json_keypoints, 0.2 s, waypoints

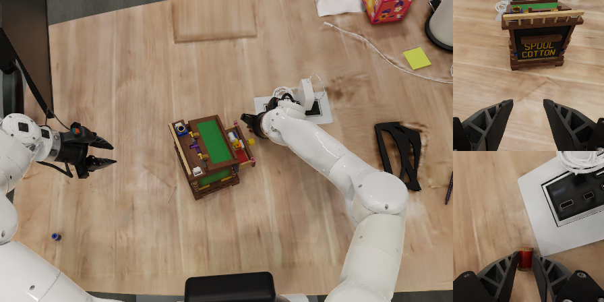R 596 -113 21, 43 25 -87, -27 -88 -39, 16. L 458 289 191, 13 -63 -77, -98 -21 0, 37. Camera 16 -1 1169, 40 -2 -91, -7 -100 -1
{"right": {"points": [544.3, -142.8, 125.3, 601.0, -96.9, 28.3, 591.4, -128.3, 14.4]}, "left": {"points": [442.7, 364.4, 283.1, 430.5, 283.0, 191.2, 486.0, 294.8, 190.9]}}

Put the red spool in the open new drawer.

{"right": {"points": [545.4, -146.6, 155.0, 596.5, -103.8, 54.7, 593.5, -122.1, 47.3]}, "left": {"points": [442.6, 364.4, 283.1, 429.8, 282.8, 191.2, 486.7, 294.9, 191.0]}}
